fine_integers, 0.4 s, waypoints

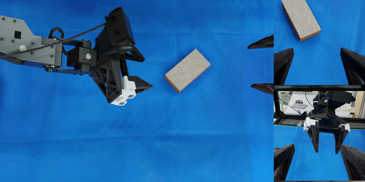R -7 -179 291, -2 100 -2, 100 3 4, 63. L 25 4 150, 5 -79 -61, -95 -23 22, 63. Camera -168 22 776, 23 0 -97, 1 -100 1
-691,-17933,29102,-11865,-12678,-12108,6279,2543,385,14959,19080,-13471,7179,6340

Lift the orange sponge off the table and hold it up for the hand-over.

-691,-17932,29106,-11864,-12678,-12109,6279,4487,-7515,9752,23878,-12738,5616,6340
